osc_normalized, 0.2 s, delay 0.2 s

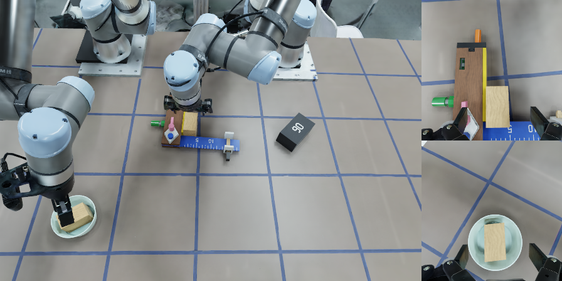R 696 -349 131, 16 -28 -95, -86 -51 0, 87. L 376 -32 109, -33 2 -94, 7 100 0, 88. Camera 891 -2 803, -51 5 -86, 1 100 5

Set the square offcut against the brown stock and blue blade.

[0.000, 0.000, 0.000, 0.000, 0.000, 0.000, -1.00, 0.253, 0.292, 0.093, 0.001, 0.003, 0.178, -1.00]
